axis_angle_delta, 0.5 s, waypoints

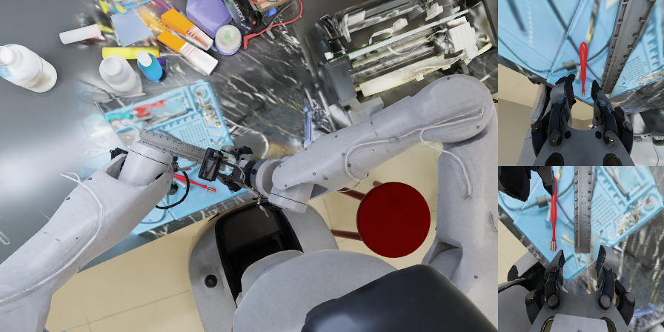R 321 43 63, 35 45 -82, 78 -62 -1, 61. L 340 172 65, -8 -8 -99, 74 -67 -1, 28. Camera 332 79 1039, -4 -10 -99, -35 -93 10

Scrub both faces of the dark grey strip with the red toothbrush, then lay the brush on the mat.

right position: 0.6 -4.6 6.6; rotation: 0.43 -0.90 -0.04 0.8; gripper: 9.7
left position: 0.2 4.7 6.2; rotation: 0.75 -0.64 -0.16 0.6; gripper: 9.6
